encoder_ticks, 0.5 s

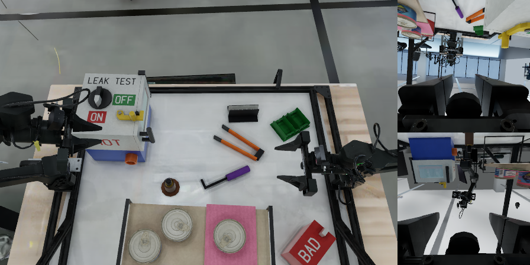R joints 8 1 2 0 9 1, -1 -218 206, 4 100 2, -100 4 2, 80. L joints 23 27 54 -50 15 2, 28 266 332, 10 -93 -36, 99 13 -8, 30. Camera -304 9 1034, 43 0 -90, -1 -100 -1
2140,2056,2068,2051,2155,2056,80,2308,2352,2662,1484,2218,2066,30

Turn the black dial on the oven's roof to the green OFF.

2140,2056,2068,2051,2155,2056,80,2405,2479,2753,1394,2181,1976,29
